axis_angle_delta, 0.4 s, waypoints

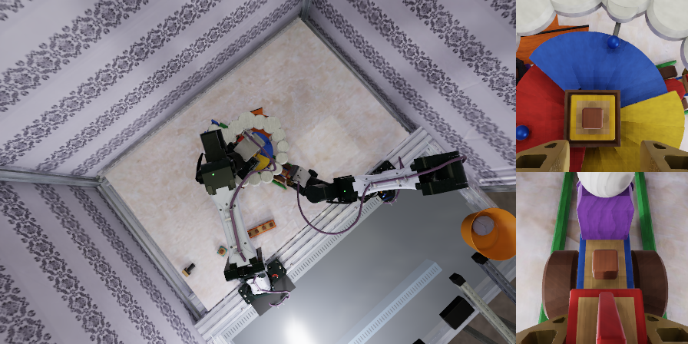R 242 -47 52, 73 29 -62, 38 -93 1, 31. L 385 37 215, 1 -55 -83, -99 -10 5, 40. Camera 259 98 950, 9 -6 -99, -65 -76 -1

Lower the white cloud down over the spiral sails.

right position: -1.1 -1.0 -1.9; rotation: -0.75 0.64 0.19 5.3; gripper: 0.0
left position: 0.5 -1.1 0.3; rotation: -0.30 -0.95 0.04 4.0; gripper: 4.0
